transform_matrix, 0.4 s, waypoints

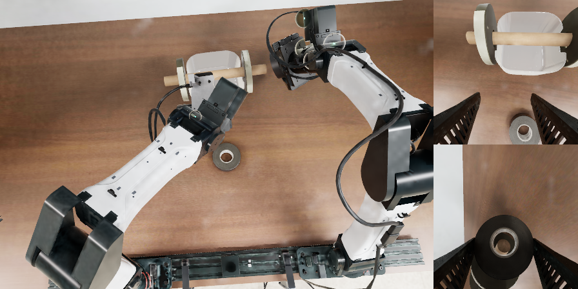R 502 -162 103, 49 27 -83, -75 -35 -56, 76. L 367 52 126, 59 8 -80, 10 -99 -3, 70. Camera 60 30 791, 31 -1 -95, -7 -100 -1
right matrix: 0.440 -0.750 0.494 0.502 -0.897 -0.349 0.270 -0.162 -0.030 -0.562 -0.827 0.103; gripper: 0.076
left matrix: 0.802 0.098 0.589 0.367 0.061 -0.995 0.082 0.052 0.594 -0.029 -0.804 0.126; gripper: 0.070

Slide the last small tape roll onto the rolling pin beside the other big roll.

right matrix: 0.443 -0.749 0.492 0.502 -0.896 -0.353 0.269 -0.162 -0.027 -0.561 -0.828 0.103; gripper: 0.035
left matrix: 0.767 0.162 0.620 0.323 0.117 -0.987 0.114 0.035 0.630 -0.015 -0.776 0.122; gripper: 0.085
